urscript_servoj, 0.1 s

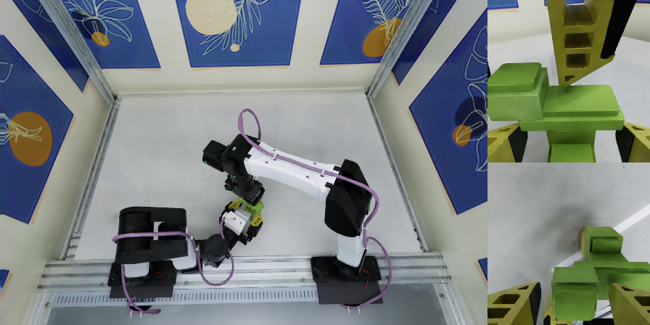R joints 58 111 97 -78 5 95, 203 -8 125, 5 -6 -100, -60 -80 2, 49. L joints -82 109 16 83 -45 -6, 167 -21 90, 80 -59 -13, -60 -80 -1, 63. Camera -112 -6 851, 51 0 -86, -2 -100 -1
servoj([1.0150, 1.9303, 1.6958, -1.3602, 0.0807, 1.6569]) # right
rq_move(120) # right
servoj([-1.4340, 1.9062, 0.2809, 1.4524, -0.7891, -0.1018]) # left
rq_move(83) # left

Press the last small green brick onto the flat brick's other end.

servoj([1.0121, 1.8556, 1.6964, -1.3627, 0.0767, 1.6533]) # right
rq_move(119) # right
rq_move(104) # left
